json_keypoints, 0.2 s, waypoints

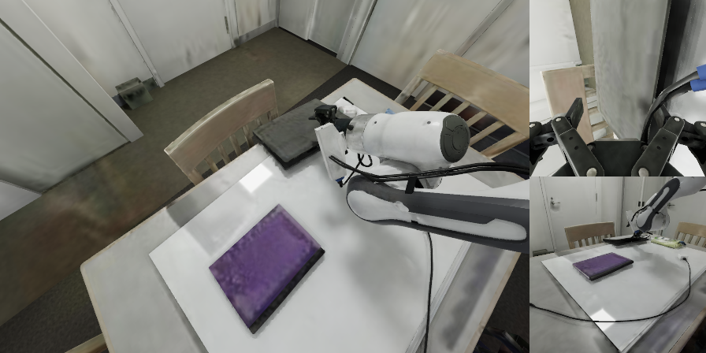R 845 -178 93, 72 -13 -68, -68 7 -73, 88. Camera 655 194 544, 34 -29 -89, -65 -76 0
{"arm": {"points": [758.7, -163.0, 175.3, 881.8, -182.2, 132.9, 808.1, -174.6, 53.8]}}

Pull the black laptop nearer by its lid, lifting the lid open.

{"arm": {"points": [763.7, -163.2, 190.0, 886.5, -183.6, 147.2, 812.8, -175.0, 68.5]}}
